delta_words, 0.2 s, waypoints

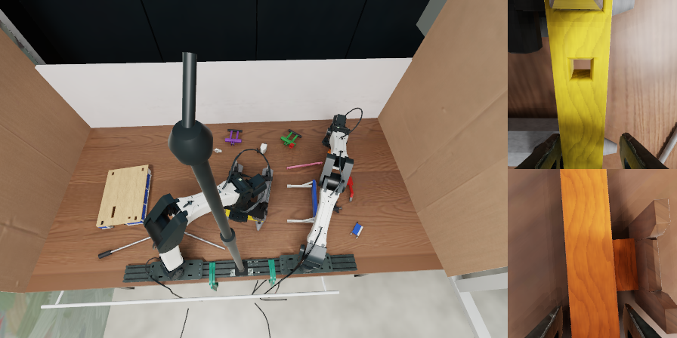R 420 990 735, 31 88 37, 77 0 -64, 40. L -50 912 332, -3 100 -1, -16 -1 -99, 40. Camera 1010, 0 86 52, 100 0 0

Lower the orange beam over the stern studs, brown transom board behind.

R right 4 up 14 away 6 tipaway 2 close 1 L right 10 up 29 away 8 tipaway 2 tipright 3 open 1
